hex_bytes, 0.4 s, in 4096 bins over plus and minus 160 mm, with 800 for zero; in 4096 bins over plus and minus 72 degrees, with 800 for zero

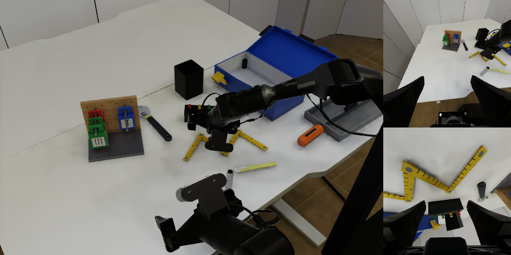R 49 746 799, -20 81 55, -98 -20 -6, 89. L -11 575 394, -49 53 69, 84 7 55, 100. Camera 803, 0 68 73, 100 0 0

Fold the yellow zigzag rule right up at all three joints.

8888698158147AC763133800800800800800800000
